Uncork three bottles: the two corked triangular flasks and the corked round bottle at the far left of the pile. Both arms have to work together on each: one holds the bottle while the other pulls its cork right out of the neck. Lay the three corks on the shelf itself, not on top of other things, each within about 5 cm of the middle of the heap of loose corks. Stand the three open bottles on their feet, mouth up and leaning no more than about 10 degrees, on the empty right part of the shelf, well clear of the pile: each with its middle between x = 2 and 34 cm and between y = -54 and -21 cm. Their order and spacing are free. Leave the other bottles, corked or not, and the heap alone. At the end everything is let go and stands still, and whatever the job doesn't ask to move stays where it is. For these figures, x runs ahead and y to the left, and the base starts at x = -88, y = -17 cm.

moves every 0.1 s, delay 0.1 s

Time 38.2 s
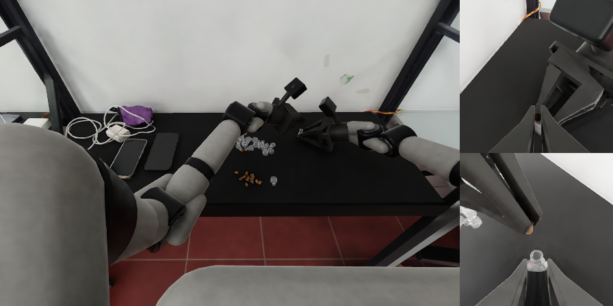C545 R555620389422545544550503586019e600560286 L555604389586541530532502405006e467583298

R500504499 L494502496
R501504499 L493501496
R502504499 L495502496
R502503499 L497503497
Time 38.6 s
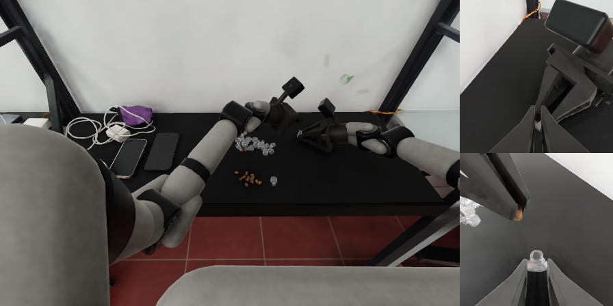C545 R555621389422545544550503587019e599561287 L553604389586541530532502405006e466584297

R502503499 L499502497
R502502499 L499502498
R501502499 L499502498
R502501499 L499502498
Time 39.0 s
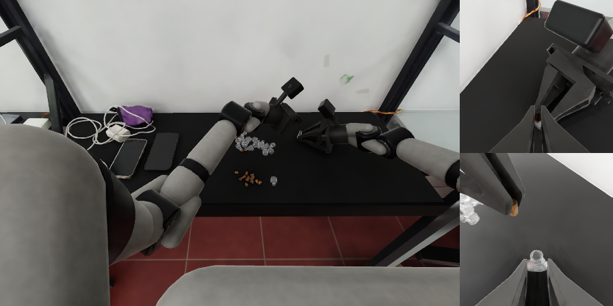C545 R555621390422545544550503586019e599561287 L553604388586541529532501405006e465584297

R501501499 L499502498
R501501499
R501501499
R501501499
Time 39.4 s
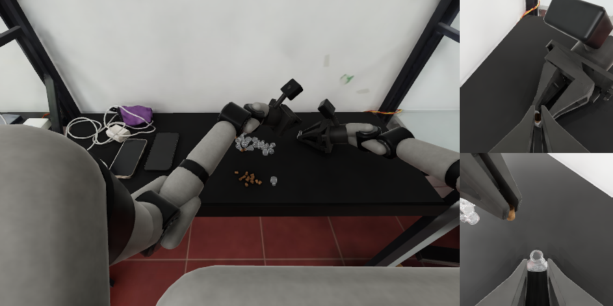C545 R555621389422545543550503587019e599561287 L553605388586541529532500405006e465584297

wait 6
R501500500500500500514 L496500496
R501500500500500500513 L493500492499501501500
R501500500500500500509 L484504483499502503500
L477506476499503504500
